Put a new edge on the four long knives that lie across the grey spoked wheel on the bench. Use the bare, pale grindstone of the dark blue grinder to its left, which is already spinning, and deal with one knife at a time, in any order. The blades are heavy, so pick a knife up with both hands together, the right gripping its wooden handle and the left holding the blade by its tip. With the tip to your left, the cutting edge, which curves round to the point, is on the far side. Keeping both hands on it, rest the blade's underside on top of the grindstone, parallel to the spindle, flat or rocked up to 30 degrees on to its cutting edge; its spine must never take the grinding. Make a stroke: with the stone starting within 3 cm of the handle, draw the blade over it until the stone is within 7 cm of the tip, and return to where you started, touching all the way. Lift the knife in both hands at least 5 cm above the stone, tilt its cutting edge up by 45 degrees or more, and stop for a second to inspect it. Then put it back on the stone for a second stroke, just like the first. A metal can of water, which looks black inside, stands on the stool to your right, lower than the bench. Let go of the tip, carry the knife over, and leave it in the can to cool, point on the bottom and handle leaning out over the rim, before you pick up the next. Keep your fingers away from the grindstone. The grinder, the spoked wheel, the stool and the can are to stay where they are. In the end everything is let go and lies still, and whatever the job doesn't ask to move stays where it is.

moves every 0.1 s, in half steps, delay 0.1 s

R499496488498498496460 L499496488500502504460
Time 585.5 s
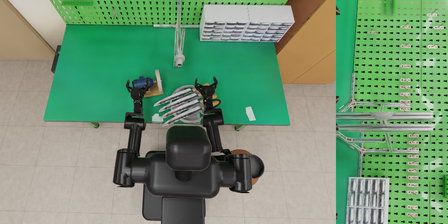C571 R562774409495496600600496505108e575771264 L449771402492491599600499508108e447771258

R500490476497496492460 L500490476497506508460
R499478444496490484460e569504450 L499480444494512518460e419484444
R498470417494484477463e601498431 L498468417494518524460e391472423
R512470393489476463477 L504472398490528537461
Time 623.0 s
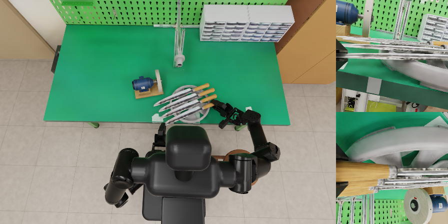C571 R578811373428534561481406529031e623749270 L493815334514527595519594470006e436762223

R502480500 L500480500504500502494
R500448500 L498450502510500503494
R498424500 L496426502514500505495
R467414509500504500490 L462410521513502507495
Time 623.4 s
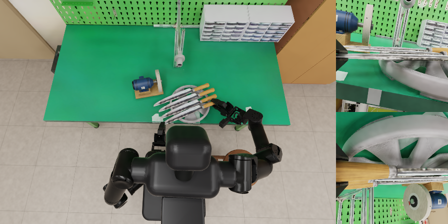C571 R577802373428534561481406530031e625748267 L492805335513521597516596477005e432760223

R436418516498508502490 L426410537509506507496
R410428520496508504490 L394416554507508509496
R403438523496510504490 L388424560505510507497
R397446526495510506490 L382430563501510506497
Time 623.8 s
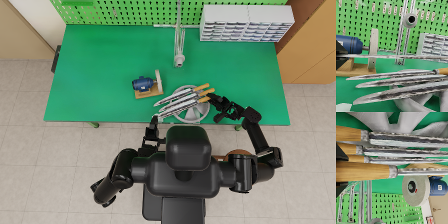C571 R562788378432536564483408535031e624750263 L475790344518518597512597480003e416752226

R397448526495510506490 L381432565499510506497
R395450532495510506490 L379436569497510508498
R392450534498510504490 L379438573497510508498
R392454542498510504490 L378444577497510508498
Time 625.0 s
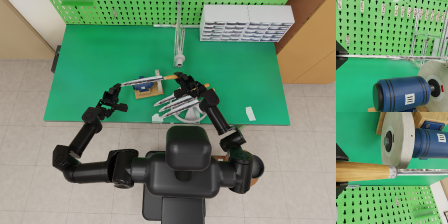C571 R511776411440539570493410544031e587757293 L421772391532525591503596473003e389726258

R490498525e499478528 L483500527
R495498512e506486517 L491500513
R501498506 L496502504
L498504500
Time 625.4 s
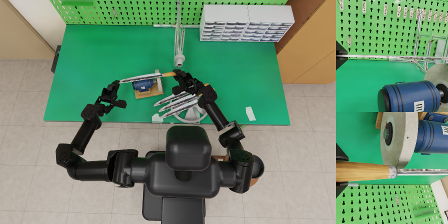C571 R510776414440539570493410544031e585754297 L419772394531524592503596473003e390728261

L498504500
L496502500
L496502500
hold
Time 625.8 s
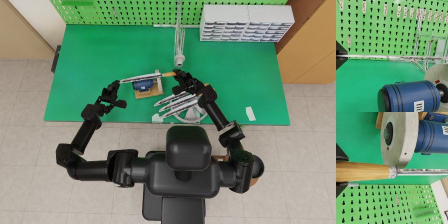C571 R510776414440539570493410544031e585754297 L419772394531525592503596473003e390728261

hold
hold
hold
hold
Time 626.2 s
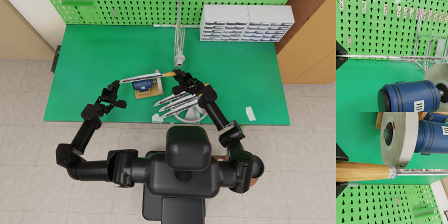C571 R510776414440539570493410543031e585754297 L419772394531525592503596473003e390728261

hold
hold
hold
hold
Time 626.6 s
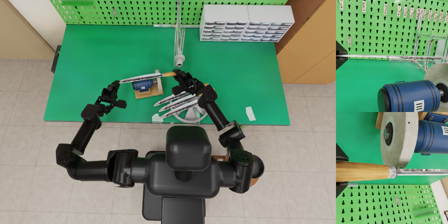C571 R510776414440539570493410543031e586754297 L419772394531525592503596473003e390728261

hold
hold
hold
hold
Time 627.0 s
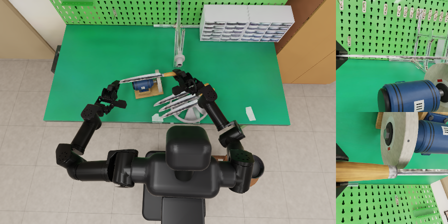C571 R510776414440539570493410543031e586754297 L419772394531525592503596473003e390728261

hold
hold
hold
hold
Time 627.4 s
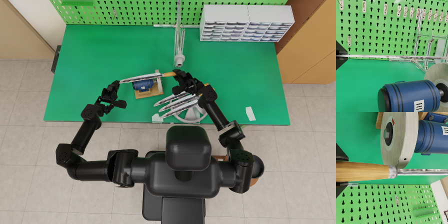C571 R510776414440539570493410543031e586754297 L419772394531525592503596473003e390728261

hold
hold
hold
hold
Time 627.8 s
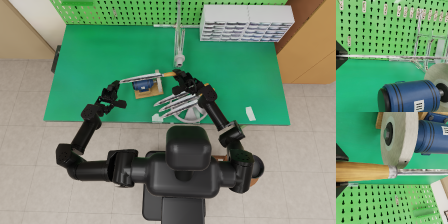C571 R510776414440539570493410543031e586754297 L419772394531525592503596473003e390728261

hold
hold
hold
hold
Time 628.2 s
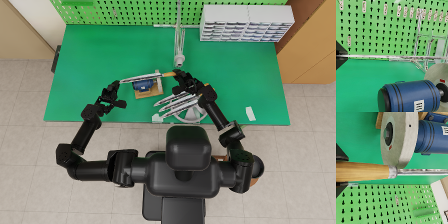C571 R510776414440539570493410543031e585754297 L419772394531525592503596473003e390728261

hold
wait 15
R497510506 L498510502498498500498
R491518511 L498520502
R489520507 L502520504
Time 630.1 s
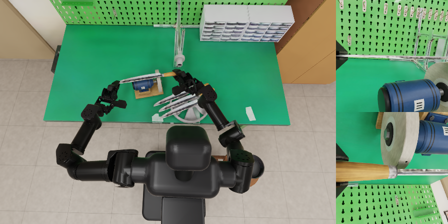C571 R509778415440539570493410543031e585753298 L419774394531526592503596472003e390729261

R490514501e503490510 L506516505
R488510497e507490511 L510512503
R486506497 L512512501
R490504495 L522508502
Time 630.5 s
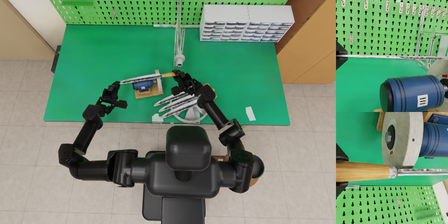C571 R509780416441538571493410543031e586752299 L418776395529525592503596472003e392732262

R496502496 L530506503
R514504497498496500490 L548506502
R526504500 L560506504500502496498
R544504504 L576506507
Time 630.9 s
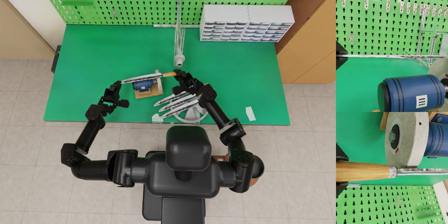C571 R513780417441538571492410542031e588751300 L422777396528526593503596473003e394735263

R554504505e540482504 L585506510500504496498
R564504508498498498490e542480504 L595504511501506494498
R563504510 L597506511501506494498
R538504504 L572502507500504496498
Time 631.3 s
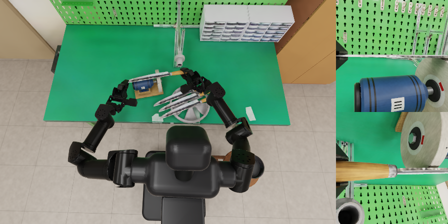C571 R526779420441539571491410542031e595748300 L435779399528525593505596473003e398741265

R538506504 L570500505500504496498
R548504504498498500490 L580502507
R540504504 L572502505500506496498
R542504504 L574502505501506494498
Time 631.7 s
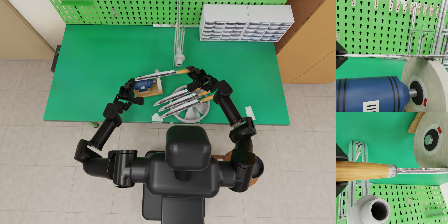C571 R537779422442539571491410542031e599745301 L446779401528524593506596473003e403746268

R548502504498496498490 L579504509
R540502506 L572504505500504496498
R540502506 L572502505500506496498
R546502506 L578502507
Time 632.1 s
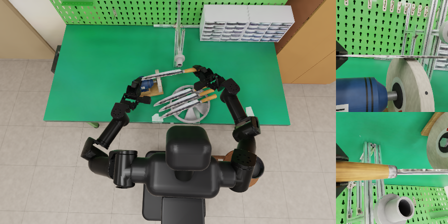C571 R546779424442540571489410542031e602742302 L455779404528523593506596474002e409751271

R540502506 L570502505498504496498
R532500505 L564502502498504496498
R528498503500498500490 L560502504
R530498505 L562502504
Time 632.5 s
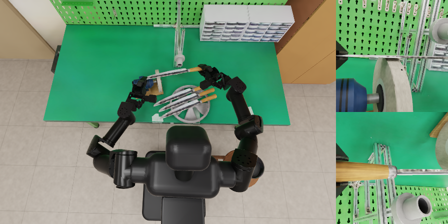C571 R556778426442541571489410542031e604739304 L465779406529523593507596474002e414754274

R514500501 L546502500
R508498501 L540502498
R506498501 L538502498500504496498
R506498501500498500490 L538502500
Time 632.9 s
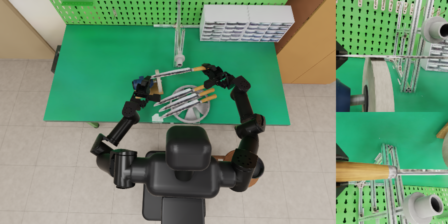C571 R561778427442541571488410542031e605736305 L470779407529523593508596474002e417756276

R502498500 L534502499
R500500498 L534502497
R500500498 L534502497
R500498498 L534502497
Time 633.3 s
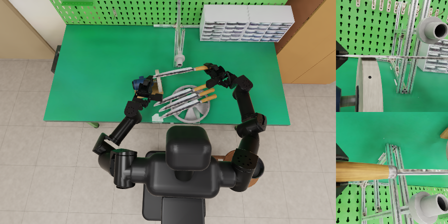C571 R564778427443541571488410542031e605735306 L473779408529522593509596474002e419757277

R498500498 L530502497
R490500497 L523502494
R486500497 L519502494
R484500497 L517502494
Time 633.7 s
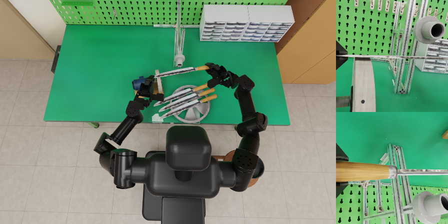C571 R566778428443541571488410542031e605734306 L475779408529522593509596474002e420757278

R482500496 L517502494
R482500496 L516502496
R484500497 L516502496
R484500497 L516502496
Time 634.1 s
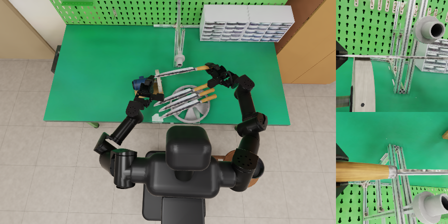C571 R566778428443541571488410542031e605734306 L475779408529522593509596474002e420757277

R484500497 L516502496
R484500497 L516502496
R484500497 L517502494
R484500497 L517502494
R484500497 L517502494
R476502494 L509504493
R471504493 L499506490
R455504490 L481506486
R445504487 L467506485
R429506481 L449506483
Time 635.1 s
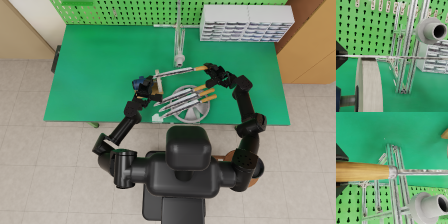C571 R561778427443541572488410542031e605737305 L470779407530522593509596475002e417755276

R420508478 L440504480498502502498
R441506484 L459504484
R441506482498496504490 L459504484
R433508482 L452504481
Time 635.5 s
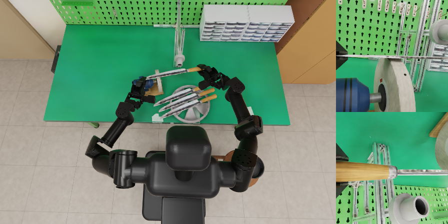C571 R551779425443541571488410542031e603741303 L460779404531522592508596474002e410752272

R435506482 L453504486498500502498
R435506482 L453504488
R429508481498498504490 L447502483498502502498
R433508482 L453502486
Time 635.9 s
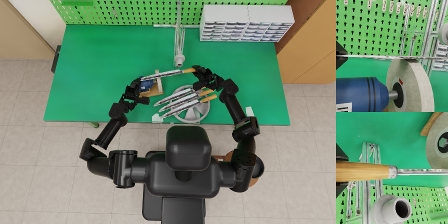C571 R539779423442540571489410543031e600744301 L449779402530523592507596473002e405748268

R433508482 L451502485
R429506481 L445500483500502502498
R434506480 L451502487
R436506480500498504490 L455500488
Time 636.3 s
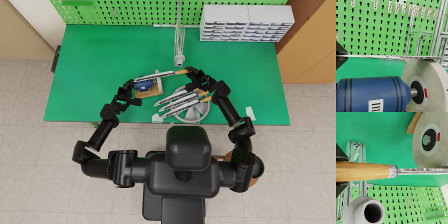C571 R528779421442540571490410543031e596747301 L438778399530524592505596473002e399742265

R430508479 L447498483498500502498
R436508480 L453498488
R442506480 L461500488
R445506483498496502490 L465498489
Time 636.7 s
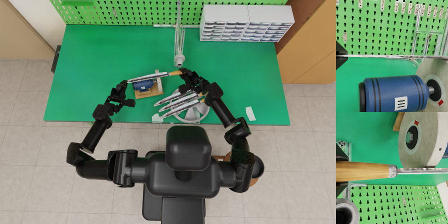C571 R519780419442539571492410542031e591749300 L429778397529525592505596473003e396738263

R444506481 L463498488
R461508484 L479498492
R467508487 L485498493
R467506487 L486496495
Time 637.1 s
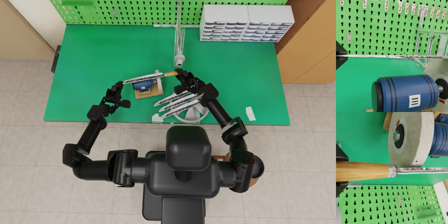C571 R512779417441538571492410542031e588750301 L422777396529525592505596472003e393734262

R469508487 L486496495500502502498
R473508487e500496504 L490496495
R475506488e503494506 L492496495
R479506488 L494498495
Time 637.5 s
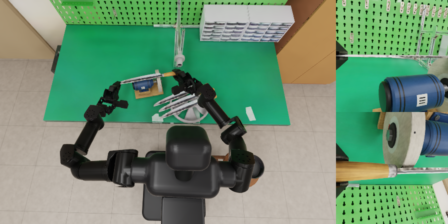C571 R509780417441538571493410543031e587750301 L418777395529526592504596472003e392733261

R479506488498498500490 L494498495
R481506490 L494496497
R485506491 L500498498
R491506493 L506498499
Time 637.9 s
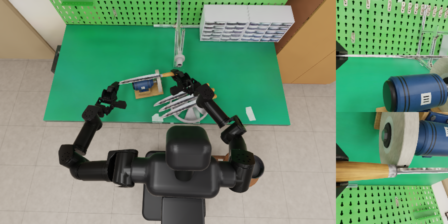C571 R507780416441538571493410543030e587749302 L416777394529526592504596472003e392732261

R493506493 L508498499
R493506493e506496505 L508498499
R493506493e506496505 L508498499
R495506493 L508500499
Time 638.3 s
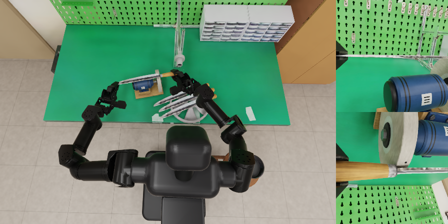C571 R507780416441538571493410543030e587749302 L416777394529526592504596472002e392732261

R495506493 L508498499
R495506493 L508498499
R495506493 L508498499
R495506493 L508498499
R495506493 L508498501
R495506493 L508498501
R495506493 L508498499
R495506493 L508498499
R497492492504498500490 L508484497506502501498
R497476490508498503490 L509470495510502501498
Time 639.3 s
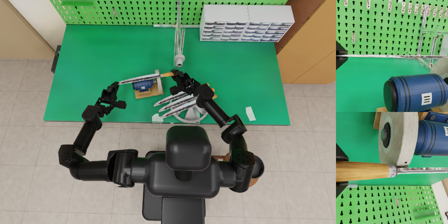C571 R507779416441538571493410542030e588749302 L416777394529525593503596473002e391731260

R499460486522498504490 L511454491524502504498
R502448482533498507490 L515444485535502507498
R504452474543498508490 L518450478543502508498
R505452472549500511490 L518452476551502509498
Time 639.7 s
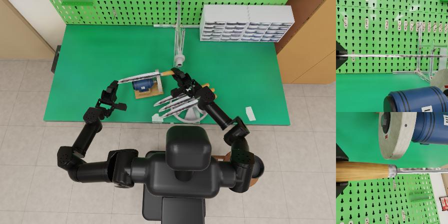C571 R508768414439517578497402519030e592751298 L418766392528504596498600497002e392732257

R505456468551498511490 L519456472551502509498
R505454466551498509490 L517456471551502509498
R505454466551498509490 L517456471553502509498
R505454466551500509490 L519456472553502509498
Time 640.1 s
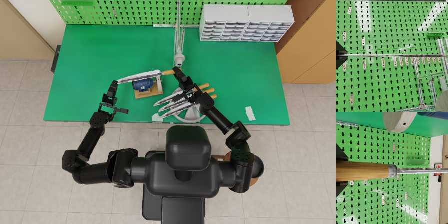C571 R510756408439481577505402480030e594754294 L420756385530469590490593536002e395738256

R507456467551500509490 L519456474551502509498
R505452464551498511490 L519452474553502509498
R505454464547498508490 L519452474549500509498
R505452464543500508490 L517450473545500508498
